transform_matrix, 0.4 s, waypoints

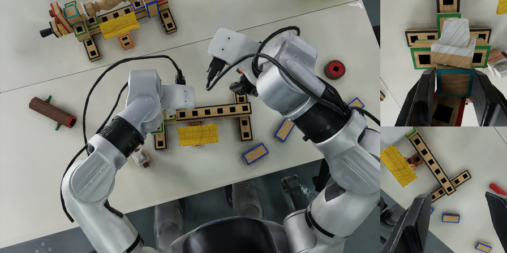R 313 -103 266, 23 16 -96, 76 -64 7, 50. L 316 74 131, -1 3 -100, -99 15 2, 31. Camera 146 32 834, 16 -4 -99, -22 -98 0
right matrix: 0.605 0.762 0.232 0.313 0.747 -0.644 0.164 -0.103 0.274 0.074 -0.959 0.266; gripper: 0.050
left matrix: -0.149 -0.989 -0.012 0.316 -0.989 0.149 0.026 0.074 -0.024 0.015 -1.000 0.131; gripper: 0.031

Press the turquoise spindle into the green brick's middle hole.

right matrix: 0.604 0.763 0.232 0.313 0.748 -0.643 0.165 -0.104 0.275 0.074 -0.959 0.265; gripper: 0.051
left matrix: -0.123 -0.992 -0.006 0.320 -0.992 0.123 0.018 0.077 -0.017 0.008 -1.000 0.134; gripper: 0.000
